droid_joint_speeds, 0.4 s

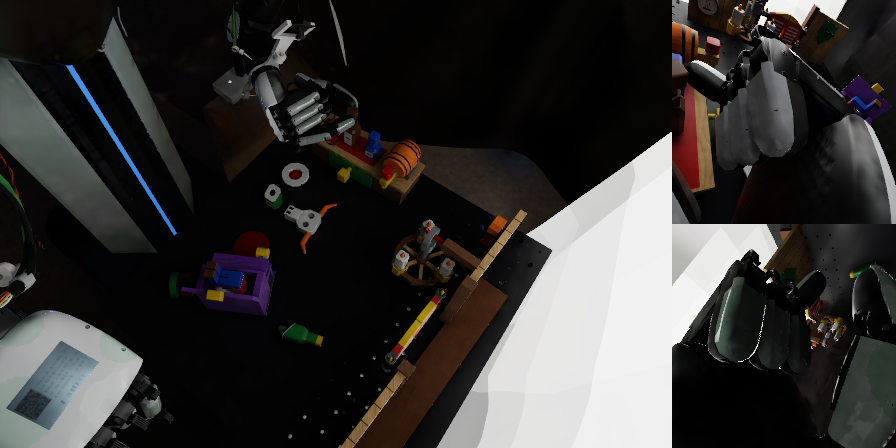R joints 28 -34 48 -29 -53 -50, 429 -281 215, -1 42 -91, -100 -2 0, 23, tips 38 96 70, 40 48 74, 24 75 5, 40 72 -8, 55 71 -20. L joints 77 -63 34 166 83 12, 352 196 115, 83 46 -31, 49 -87 0, 14, tips 19 -92 79, 18 -51 80, 14 -73 18, 31 -74 7, 48 -74 -3. Camera 628 -214 665, -28 38 -88, 80 59 0

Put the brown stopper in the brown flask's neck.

[0.00, 0.00, 0.00, 0.00, 0.00, 0.00, 0.70, 0.000, 0.000, 0.000, 0.000, 0.000, 0.000, 0.000, 0.000, 0.000, 0.000, 0.000, 0.000, 0.000, 0.000, 0.000, 0.02, -0.07, 0.06, 0.01, 0.02, 0.00, 1.00, 0.000, 0.000, 0.000, 0.000, 0.000, 0.000, 0.000, 0.000, 0.000, 0.000, 0.000, 0.000, 0.000, 0.000, 0.000]
